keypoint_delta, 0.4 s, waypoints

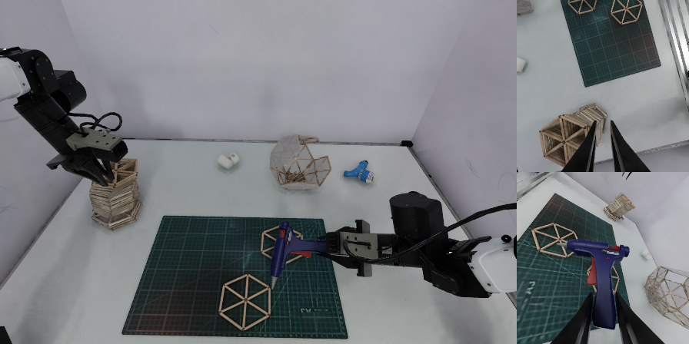R 143 487 329, -83 45 34, 6 -53 85, 30. L -317 396 429, 40 91 -7, -29 5 -96, 18. Camera 589, 1 65 76, 100 -2 0

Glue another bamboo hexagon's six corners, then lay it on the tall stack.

R500500500502484525498516474 L635542403487505498504499500
